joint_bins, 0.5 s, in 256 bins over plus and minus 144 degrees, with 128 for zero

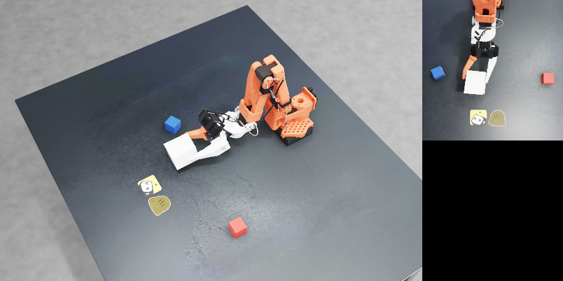R joints 4 13 66 -62 -88, 261 -22 70, 96 -6 -27, 7 100 2, 53. Camera 571 583 1049, -31 -50 -81, -85 52 0

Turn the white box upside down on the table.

127 151 121 108 128 28
